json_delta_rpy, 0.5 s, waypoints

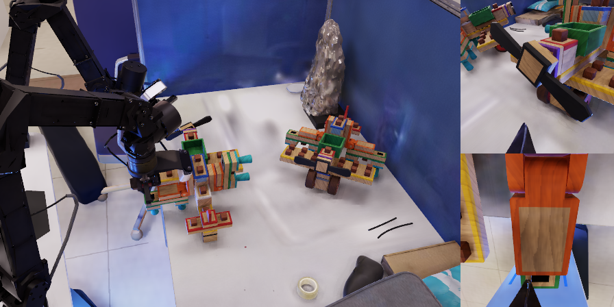R 268 -113 79, 3 20 -98, -16 -97 -20, 0. L 395 73 89, 50 -84 -22, -87 -48 -13, 0. Camera 161 -819 740, 31 71 -63, 92 -40 0

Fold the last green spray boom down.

{"right": {"position": {"x": -1.5, "y": -9.7, "z": 49.6}, "rotation": {"roll": 0.0, "pitch": 0.0, "yaw": -0.1}}, "left": {"position": {"x": 0.0, "y": 0.0, "z": 0.1}, "rotation": {"roll": 0.0, "pitch": 0.1, "yaw": 0.0}}}
